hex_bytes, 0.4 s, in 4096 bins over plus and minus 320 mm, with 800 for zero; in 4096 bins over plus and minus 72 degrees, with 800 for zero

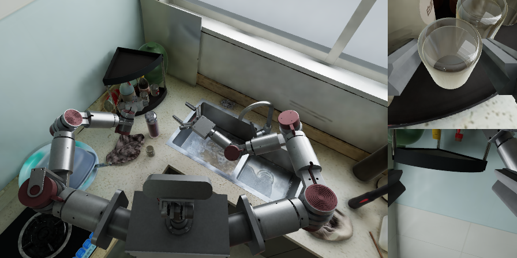R -53 946 722, -76 -5 65, -64 18 -75, 82. L -310 1135 919, -7 66 75, 100 0 9, 55. Camera 1200, 2 84 54, 100 -2 0

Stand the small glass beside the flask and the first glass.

8008008008008008000008478007A78008008007AC
